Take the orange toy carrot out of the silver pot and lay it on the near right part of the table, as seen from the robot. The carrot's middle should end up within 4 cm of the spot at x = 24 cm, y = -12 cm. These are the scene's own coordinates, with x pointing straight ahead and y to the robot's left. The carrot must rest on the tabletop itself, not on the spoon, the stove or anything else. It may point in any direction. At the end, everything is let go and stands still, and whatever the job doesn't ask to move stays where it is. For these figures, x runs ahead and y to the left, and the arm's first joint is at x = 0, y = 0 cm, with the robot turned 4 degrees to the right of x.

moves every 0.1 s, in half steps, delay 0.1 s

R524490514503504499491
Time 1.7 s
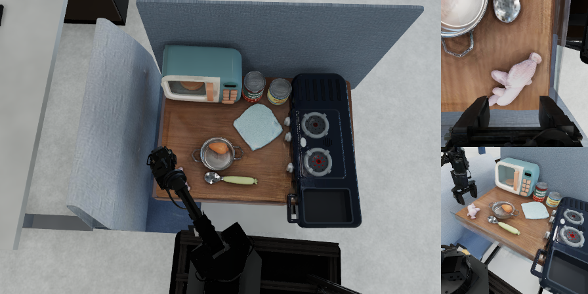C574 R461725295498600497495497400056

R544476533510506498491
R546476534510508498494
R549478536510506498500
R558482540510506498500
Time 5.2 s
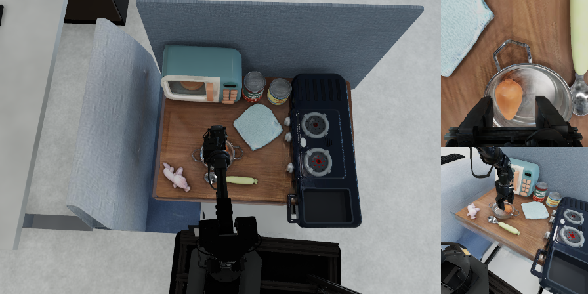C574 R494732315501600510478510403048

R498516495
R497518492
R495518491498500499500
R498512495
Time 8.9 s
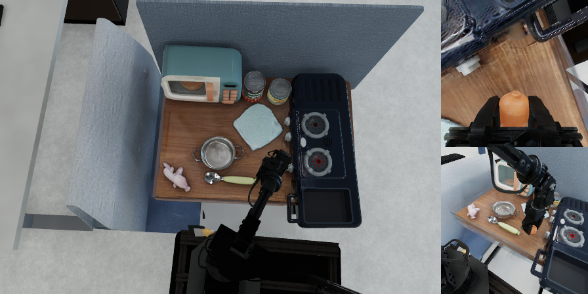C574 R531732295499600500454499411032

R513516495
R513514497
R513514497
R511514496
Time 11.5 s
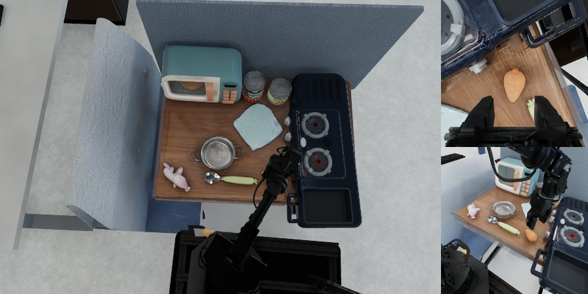C574 R533720294497600500453499412046

R499494497
R499494497
R500496496
R500496496
R499496497
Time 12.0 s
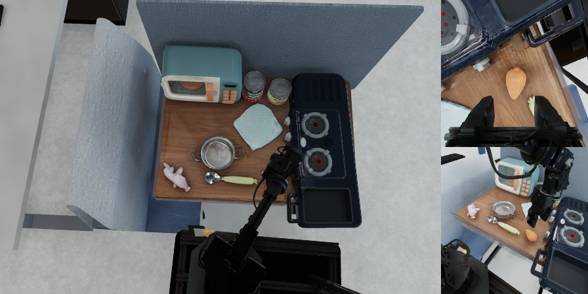C574 R534719295498600500453499412046

R499496497
hold
hold
hold
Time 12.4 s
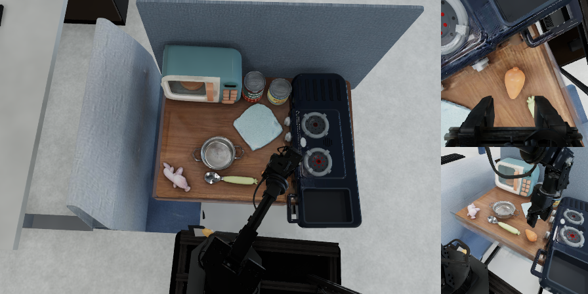C574 R533718294498600500453499412046

hold
hold
hold
hold
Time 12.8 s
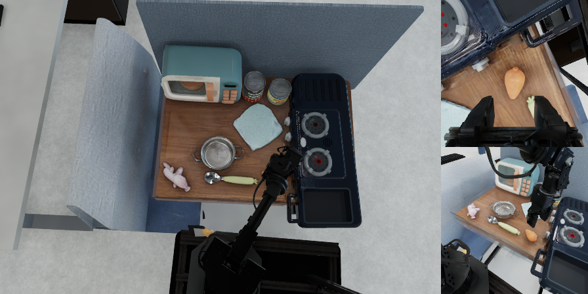C574 R533718294498600500453499412046

hold
hold
hold
hold
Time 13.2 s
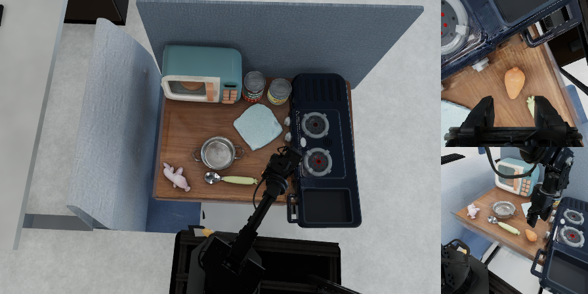C574 R533718294498600500453499412046

hold
hold
hold
hold
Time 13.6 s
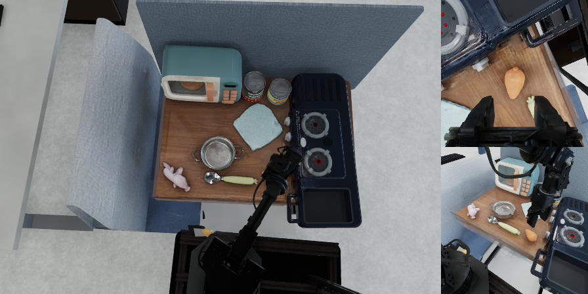C574 R533718294498600500453499412046

done
